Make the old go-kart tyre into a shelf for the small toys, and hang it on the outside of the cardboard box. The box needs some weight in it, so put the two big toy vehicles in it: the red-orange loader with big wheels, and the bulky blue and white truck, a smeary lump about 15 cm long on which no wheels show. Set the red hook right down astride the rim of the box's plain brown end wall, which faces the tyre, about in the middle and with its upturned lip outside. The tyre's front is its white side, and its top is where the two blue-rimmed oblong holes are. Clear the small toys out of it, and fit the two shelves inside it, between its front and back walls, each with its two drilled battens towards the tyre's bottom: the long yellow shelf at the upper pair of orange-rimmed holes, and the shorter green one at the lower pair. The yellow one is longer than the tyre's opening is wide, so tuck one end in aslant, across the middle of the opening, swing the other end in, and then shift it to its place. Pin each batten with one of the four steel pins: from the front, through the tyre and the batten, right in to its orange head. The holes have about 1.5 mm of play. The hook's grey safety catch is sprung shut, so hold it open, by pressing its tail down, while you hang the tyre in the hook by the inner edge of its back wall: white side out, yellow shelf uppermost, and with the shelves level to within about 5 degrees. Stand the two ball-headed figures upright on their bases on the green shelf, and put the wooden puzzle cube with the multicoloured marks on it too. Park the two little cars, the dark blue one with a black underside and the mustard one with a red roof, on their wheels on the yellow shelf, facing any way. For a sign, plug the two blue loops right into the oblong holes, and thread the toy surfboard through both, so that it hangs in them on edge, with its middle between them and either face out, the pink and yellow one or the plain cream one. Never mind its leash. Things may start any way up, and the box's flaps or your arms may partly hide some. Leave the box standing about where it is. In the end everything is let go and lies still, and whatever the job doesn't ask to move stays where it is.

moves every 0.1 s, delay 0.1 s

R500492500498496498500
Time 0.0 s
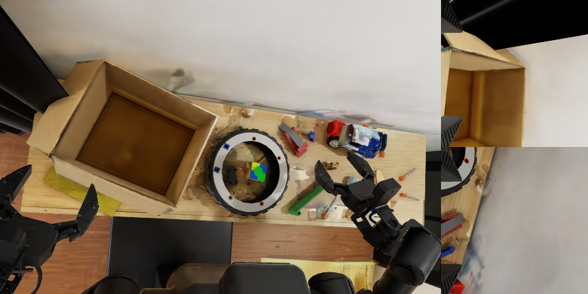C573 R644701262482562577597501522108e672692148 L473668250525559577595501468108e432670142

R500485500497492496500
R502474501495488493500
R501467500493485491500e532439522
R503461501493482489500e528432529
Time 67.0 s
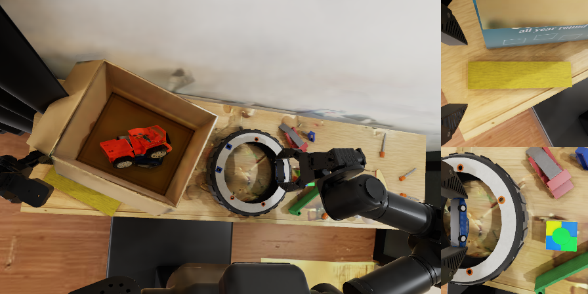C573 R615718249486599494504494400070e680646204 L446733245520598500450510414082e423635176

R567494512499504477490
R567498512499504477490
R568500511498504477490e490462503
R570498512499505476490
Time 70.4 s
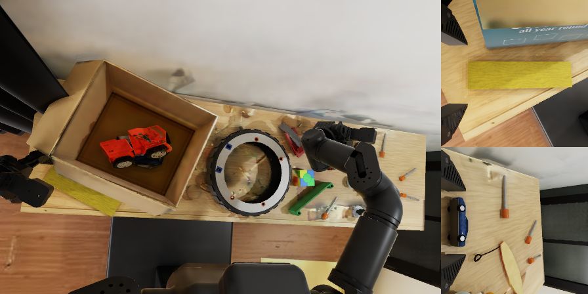C573 R714752266584551480477500403088e648658237 L446733245520598500450510414082e423635176

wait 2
R496493501
R492486502
R486475504
R483467505
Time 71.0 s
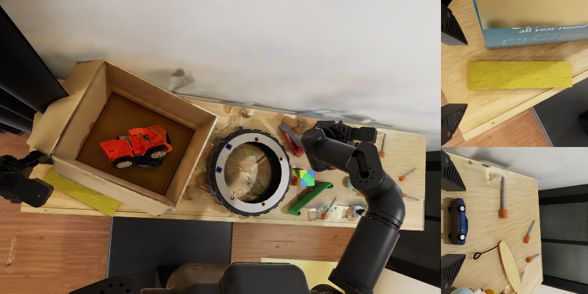C573 R712749267584551480477500403088e648654238 L446733245520598500450510414082e423635176

R480462507
R480460507
R488475505
R497490503
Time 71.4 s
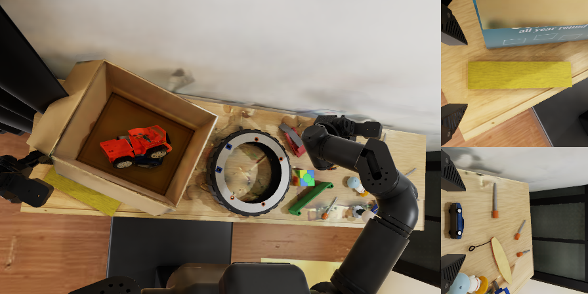C573 R704735269584551481477500403088e645643239 L446733245520598500450510414082e423635176

R501499498
hold
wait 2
R502504496500503507509
R503508491500505514509
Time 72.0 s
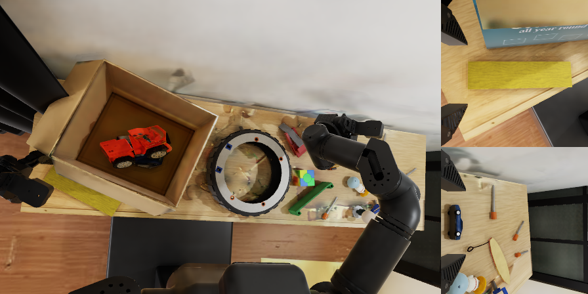C573 R704734269584551481477500403088e645641239 L446733245520598500450510414082e423635176

R506504490502505517507
R506500489504503517500
R508498491505503519500
R508499493505503521500
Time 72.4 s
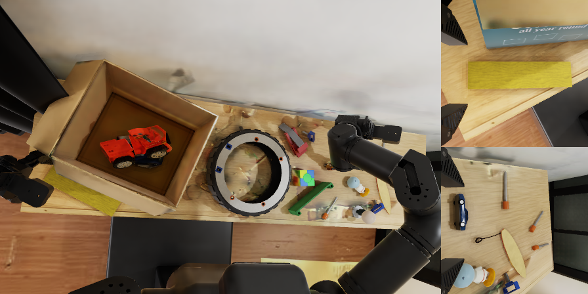C573 R706736265570568477472496404097e656634230 L446733245520598500450510414082e423635176

R510498497506503522500
R509499498505503523500
R511499500506503523500e534509455
R511500501506503524500e531519458
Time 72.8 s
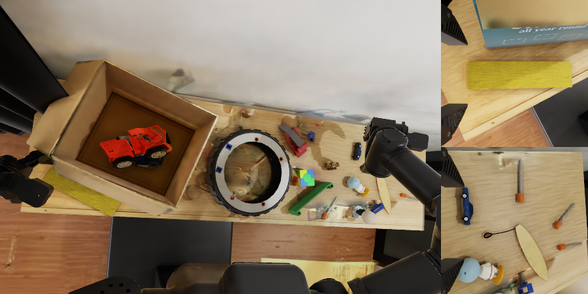C573 R708737262539590480471491405097e672629212 L446733245520598500450510414082e423635176

R510500502507503525500
R512497505509502524500
R513495507510502523500
R514494507511501522500
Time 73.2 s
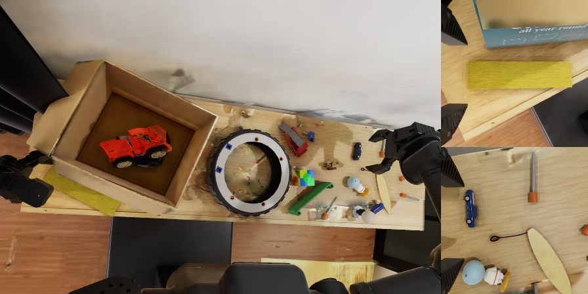C573 R711737263504599488474490404097e681637200 L446733245520598500450510414082e423635176

R514494506511500517500e504522499
R513495504509499512500
R508497503507499509500
R508498502504500506500
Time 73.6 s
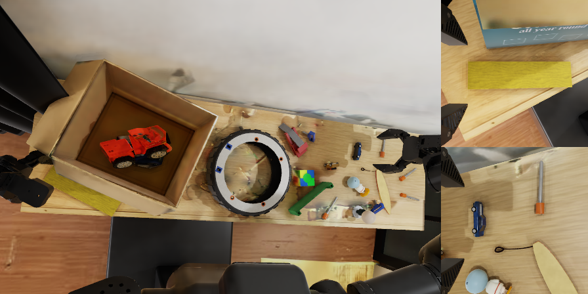C573 R714734265481598502476497403097e682644199 L446733245520598500450510414082e423635176

R505500501502500503500
R503501500
hold
hold
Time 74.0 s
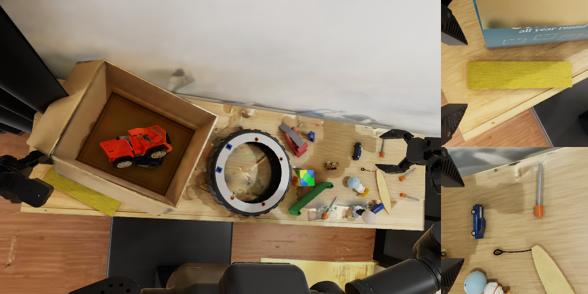C573 R716734266475597506477500403097e682648202 L446733245520598500450510414082e423635176

hold
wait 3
R497515501
R494529502
R495523499
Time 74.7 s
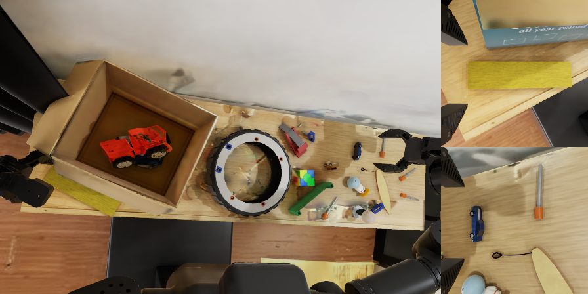C573 R715737267475597507476501403097e681649202 L446733245520598500450510414082e423635176

R495523499
R494530502
R493529500
R495522498
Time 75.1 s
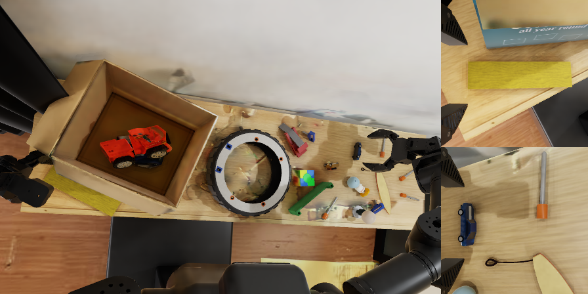C573 R713748267475597507477501403097e680654205 L446733245520598500450510414082e423635176

R496516500
R496514500
R498508500500500501460
R499503500500500501460
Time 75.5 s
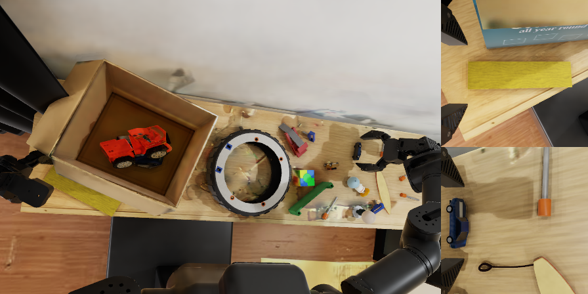C573 R712753267475597506477500403097e679657207 L446733245520598500450510414082e423635176

R500501500500500500460
R499500500500500500460
R499500500500500500460
R500500500500500500460
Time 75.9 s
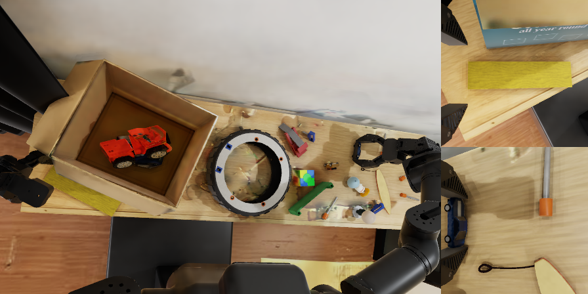C573 R711754267475596506476500403070e679658207 L446733245520598500450510414082e423635176

R500500500500500500460
R500485500
R500470500
R500461503
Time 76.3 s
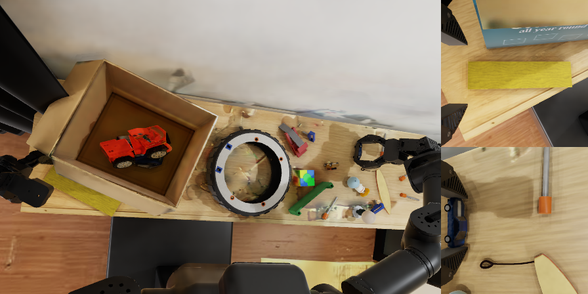C573 R711753267475597505477499403070e679656206 L446733245520598500450510414082e423635176

R499461503
R499476503
R499491503
hold
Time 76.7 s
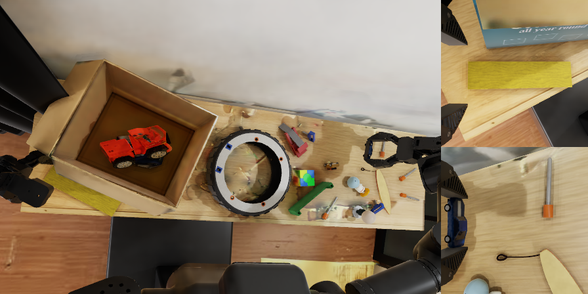C573 R712739268475596507476500403070e682648201 L446733245520598500450510414082e423635176

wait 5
R499499501500498496490
R498499501500496493490
R494496505501494489490
R495496505501493486490
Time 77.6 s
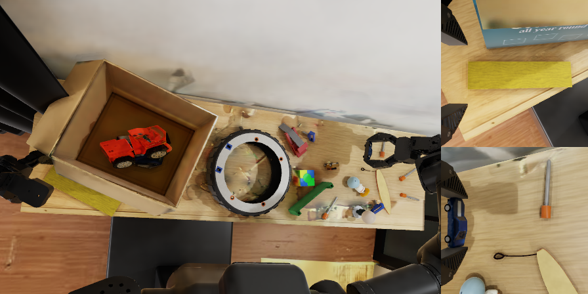C573 R712740266483598504480501402070e683646198 L446733245520598500450510414082e423635176

R487494509502491483490
R485495510502489479490
R481496511503488478490
R481497510502488479490
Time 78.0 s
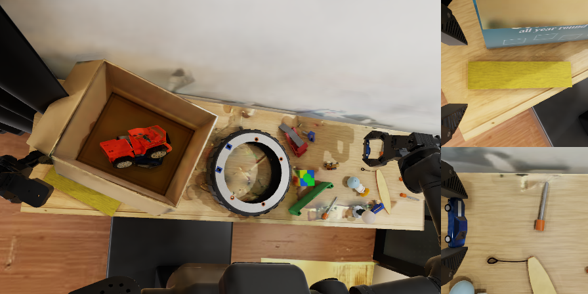C573 R710739268507600504491505400070e685642190 L446733245520598500450510414082e423635176

R483498507501489479490
R488497505500488477490
R490499503499488477490e473464541
R490501501498489477490
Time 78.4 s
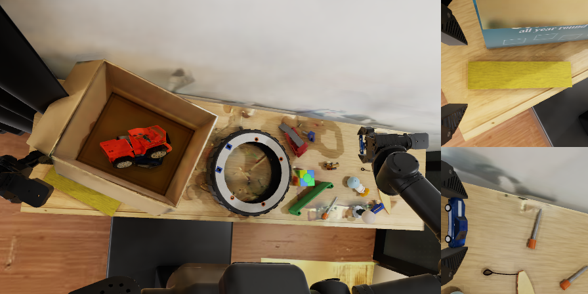C573 R705738272537592511509509401070e681631196 L446733245520598500450510414082e423635176

R490502500498489477490
R489504501499488477490e462496553
R491522500498492485490e468513548
R494541498497496493490
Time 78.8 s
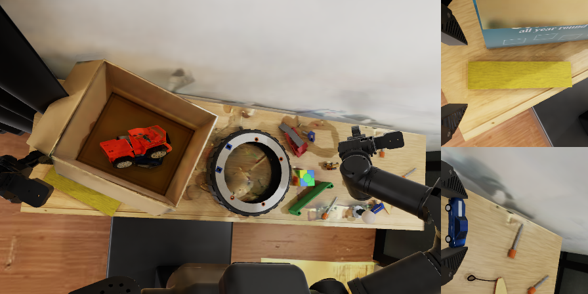C573 R701738274565573520526503404070e667626216 L446733245520598500450510414082e423635176

R499536497
R499525498e487515517
R499514501e485504515
R499508502
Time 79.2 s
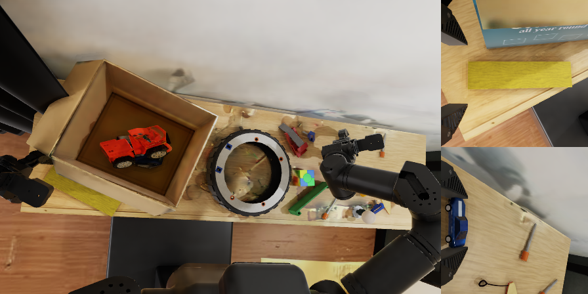C573 R701750273567571520528500404070e662634226 L446733245520598500450510414082e423635176

R500506500
R500505501
R500502502e491498507
R500501501e490497507
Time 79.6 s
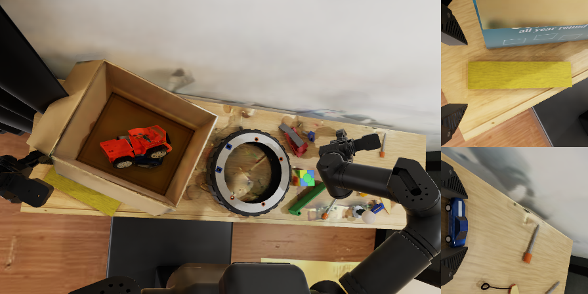C573 R701753273568571520528499404070e660635228 L446733245520598500450510414082e423635176

R500499503
hold
hold
hold
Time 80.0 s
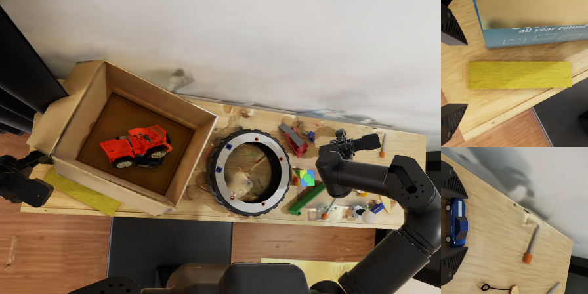C573 R701753274568571520528500404070e658635229 L446733245520598500450510414082e423635176

hold
R500500500500500500520
R500500500500500500520
R500500500500500500517
R500500500500500500508
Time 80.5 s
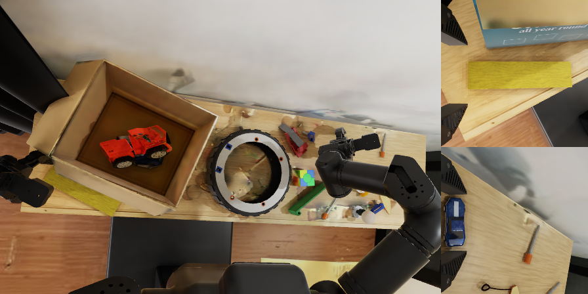C573 R701753274568571520528500404084e658635229 L446733245520598500450510414082e423635176

hold
hold
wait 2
R495494499
R490488497
